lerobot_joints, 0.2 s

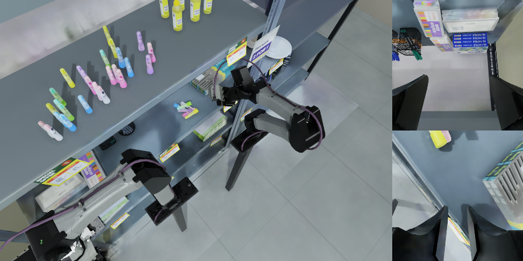R joints -8 39 19 -30 -29 -64, 212 -203 70, 63 41 -66, 77 -48 42, 26. L joints 90 91 89 -87 29 -90, 112 506 231, 48 1 -87, 0 100 2, 87. Camera -228 296 967, 37 -31 -87, -64 -77 0
{"right_j1.pos": -7.9, "right_j2.pos": 38.5, "right_j3.pos": 19.1, "right_j4.pos": -30.2, "right_j5.pos": -29.4, "right_j6.pos": -64.5, "right_grip.pos": 30, "left_j1.pos": 90.3, "left_j2.pos": 91.2, "left_j3.pos": 89.3, "left_j4.pos": -87.3, "left_j5.pos": 28.9, "left_j6.pos": -89.5, "left_grip.pos": 100}

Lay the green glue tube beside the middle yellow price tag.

{"right_j1.pos": 5.2, "right_j2.pos": 40.6, "right_j3.pos": 17.3, "right_j4.pos": -19.6, "right_j5.pos": -21.3, "right_j6.pos": -58.7, "right_grip.pos": 30, "left_j1.pos": 90.3, "left_j2.pos": 91.2, "left_j3.pos": 89.3, "left_j4.pos": -87.3, "left_j5.pos": 28.9, "left_j6.pos": -89.5, "left_grip.pos": 100}
